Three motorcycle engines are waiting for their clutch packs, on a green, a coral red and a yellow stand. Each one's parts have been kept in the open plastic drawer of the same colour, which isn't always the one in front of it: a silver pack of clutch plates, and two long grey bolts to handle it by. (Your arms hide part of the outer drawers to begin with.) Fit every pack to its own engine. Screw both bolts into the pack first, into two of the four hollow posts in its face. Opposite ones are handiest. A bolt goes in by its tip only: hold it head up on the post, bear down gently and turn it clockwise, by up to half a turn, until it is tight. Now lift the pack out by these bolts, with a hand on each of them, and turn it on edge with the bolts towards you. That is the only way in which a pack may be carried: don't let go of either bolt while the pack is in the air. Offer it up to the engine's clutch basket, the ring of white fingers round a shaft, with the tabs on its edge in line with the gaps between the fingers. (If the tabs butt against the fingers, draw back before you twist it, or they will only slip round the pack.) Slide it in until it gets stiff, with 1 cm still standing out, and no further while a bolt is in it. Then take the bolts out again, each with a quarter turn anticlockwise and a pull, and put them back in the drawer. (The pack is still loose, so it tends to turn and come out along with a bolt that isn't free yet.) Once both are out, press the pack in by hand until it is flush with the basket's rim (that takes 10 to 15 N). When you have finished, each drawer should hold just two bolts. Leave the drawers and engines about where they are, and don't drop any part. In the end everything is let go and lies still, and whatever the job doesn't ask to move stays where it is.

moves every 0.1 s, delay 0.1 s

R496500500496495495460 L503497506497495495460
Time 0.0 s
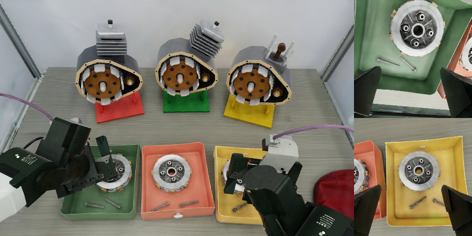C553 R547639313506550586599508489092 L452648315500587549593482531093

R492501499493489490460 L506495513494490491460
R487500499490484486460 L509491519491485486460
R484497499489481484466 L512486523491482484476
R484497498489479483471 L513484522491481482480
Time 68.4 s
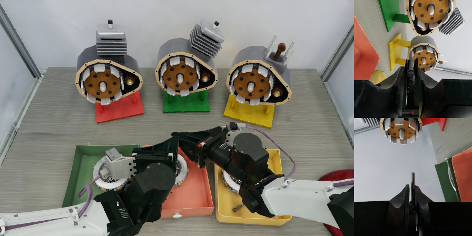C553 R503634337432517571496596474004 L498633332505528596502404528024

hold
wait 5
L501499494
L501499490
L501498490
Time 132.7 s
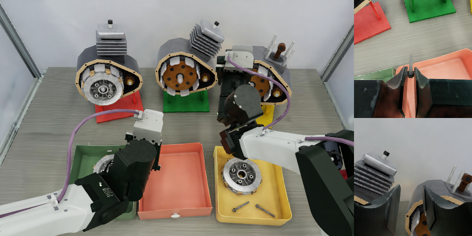C553 R542606384516466592597491479032 L487640336513535593598509483009

L534523486486503497491
L533525486487503497491
L530524487488502498491
L525520491490501498491
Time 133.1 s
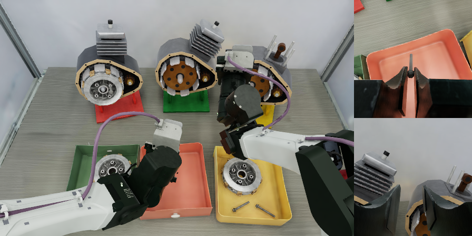C553 R542606384516466592597491479032 L498649330518547586597505476009

L517519496494500498491
L510516500497499498491
L506514503
L504507504
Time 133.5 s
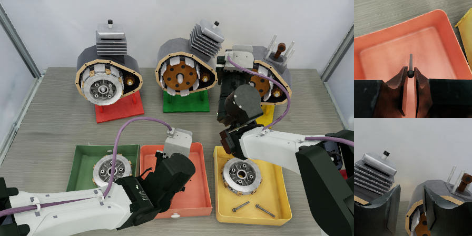C553 R542606384516466592597491479032 L503659327519555581597504475009

L503505504501499497491
L502505504
L502506504
L501508504
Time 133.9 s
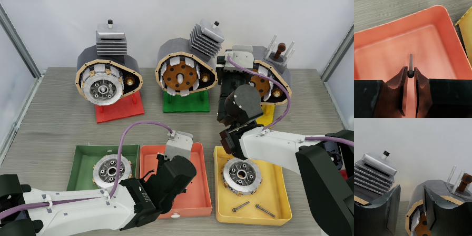C553 R542606384516466592597491479032 L504661327520555581597502475009

L500507503
L500506504
L500505504
L500503504
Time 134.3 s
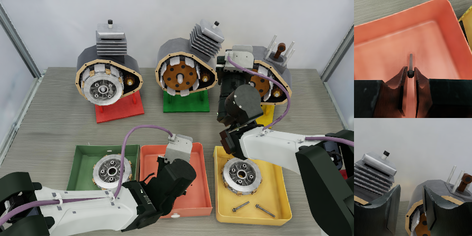C553 R542606384516466592597491479032 L503665327520555581597502475009

L500500504
L500498504
L500497504
L500497504
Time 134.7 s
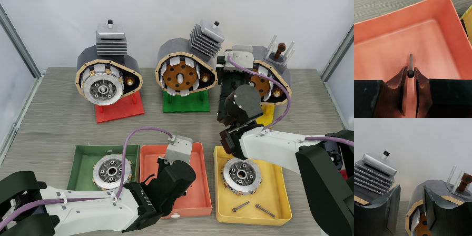C553 R542606384516466592597491479032 L504665327520554581597502475009

L499498504
L499498504
L499498503
L498499503
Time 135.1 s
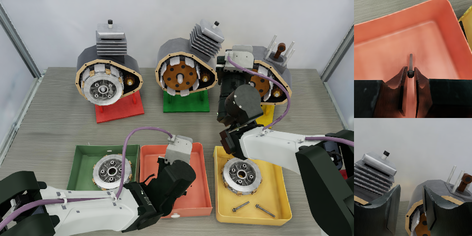C553 R542606384516466592597491479032 L504665327520554582597501475009

L498499502
L499499502
hold
L500499501500500500514
L500499501500500500514
L500499501500500500513
hold
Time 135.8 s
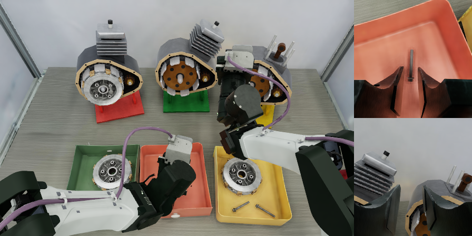C553 R542606384516466592597491479032 L504665327521554582597501475022

hold
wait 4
L499489498
L498479494
L498470491
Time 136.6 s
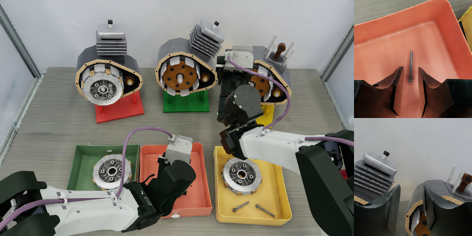C553 R542606384516466592597491479032 L503665327520555581597502475022

L498459490
L491454498503497501509
L482456504505496505509
L471464512506493511507
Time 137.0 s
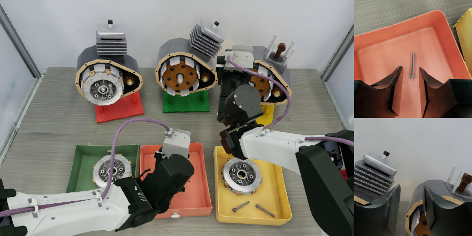C553 R542606384516466592597491479032 L502654327520553583597501476030

L463470518507492515500
L458471524508491517500
L456470526509491517500
L456467526510491517500
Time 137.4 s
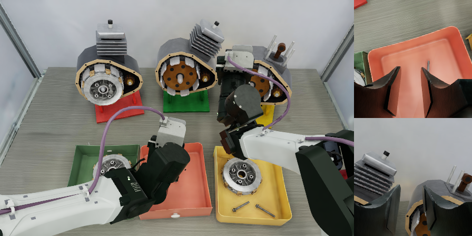C553 R542606384516466592597491479032 L495649332510550586598511482031

L459464526510492517500
L459463526511492517500
L460462527511491516500
L460462526511491516500
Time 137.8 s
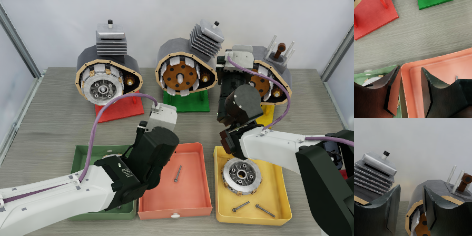C553 R542606384516465592597491479032 L484643340497544590596527490031

L461459528512491515500
L462458529512491515500
L462458528512492515500
L464461528512492514500
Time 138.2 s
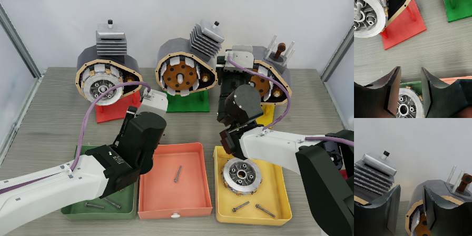C553 R542606384516465592597491479032 L472635350483534592591542502031

L468466526511493513500
L474470524509494511500
L480476521508495510500
L486483519506496507500
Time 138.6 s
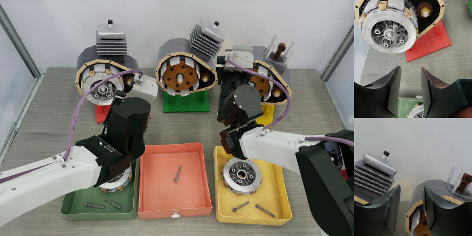C553 R542606384516465592597491479032 L464629357475525593586550510031

L490489517504497505500
L492491515503498503500
L494492513503499502500
L496493512
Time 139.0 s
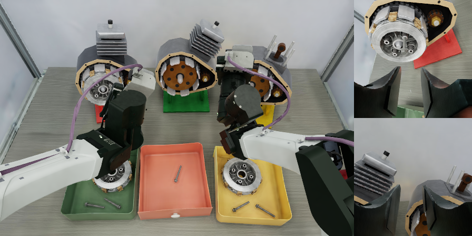C553 R542606384516465592597491479032 L461627362471521593583554514031

L498494512
L499494512
L499494512
L501494509
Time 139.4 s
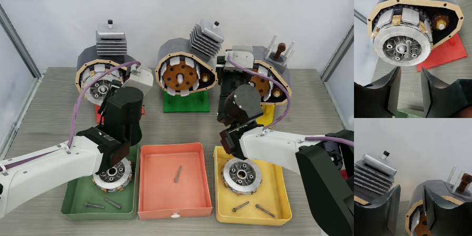C553 R542606384516465592597491479032 L459627364470521593583554515031

L502494507
L504495505
L504495504
L503495504
